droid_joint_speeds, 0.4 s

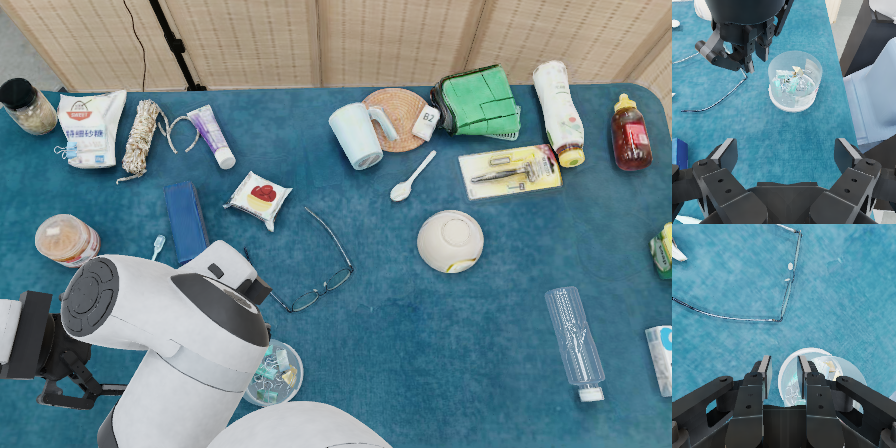R joints 56 14 -4 -127 -18 132 56, 352 133 117, 12 -25 -96, -60 -79 13, 24. L joints 9 -21 25 -163 -33 119 93, 289 287 164, 6 -67 -74, -99 -10 0, 85. Camera 242 -13 828, 36 5 -93, 10 -100 -2

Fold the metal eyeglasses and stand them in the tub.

[0.08, 0.20, -0.08, 0.25, -0.19, -0.30, 0.35, 0.72, 0.00, 0.00, 0.00, 0.00, 0.00, 0.00, 0.00, 0.00]
